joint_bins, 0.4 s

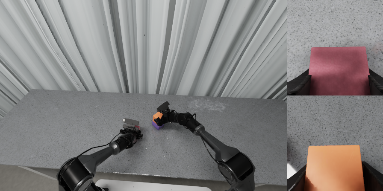R joints 27 104 -84 21 33 -24, 414 -19 97, 47 48 -74, 70 -71 -2, 63. L joints -36 90 -47 51 19 -69, 343 147 38, 67 -14 -73, -21 -98 0, 54. Camera -52 62 780, 70 4 -71, 5 -100 0

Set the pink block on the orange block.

128 129 128 128 129 127 203 130 110 104 47 150 228 107
